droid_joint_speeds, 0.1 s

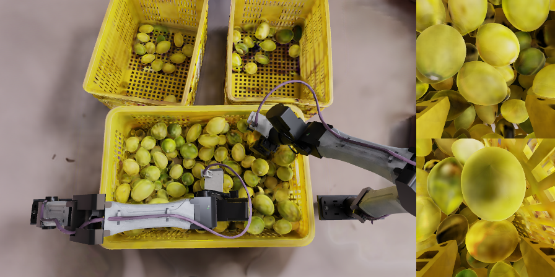R joints 48 99 52 -15 -8 -12, 239 -169 218, 20 44 -87, 88 -47 -3, 66. L joints -89 135 113 -56 -10 -92, 35 -32 220, 17 -19 -97, 5 -98 20, 78. Camera 43 10 1070, 22 -1 -98, -1 -100 1

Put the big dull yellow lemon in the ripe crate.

[0.02, 0.05, -0.01, 0.05, 0.02, 0.01, 0.30, 0.01, -0.02, -0.07, 0.08, 0.01, 0.01, 0.16]
